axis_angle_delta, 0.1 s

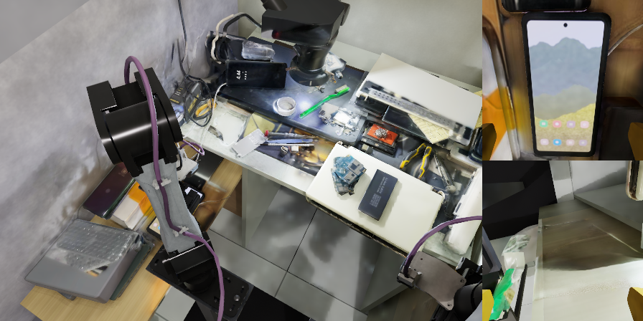R 127 -234 285, 14 0 -99, 97 -18 14, 93. L 150 354 74, 10 1 -99, 0 -100 -2, 92. Camera -118 2 868, 48 27 -83, 49 -87 0

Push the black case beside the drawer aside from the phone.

right rotation: -0.84 -0.30 -0.45 0.1; gripper: 9.3
left position: 0.3 -0.2 -0.9; rotation: -0.53 -0.64 -0.55 2.5; gripper: 9.3
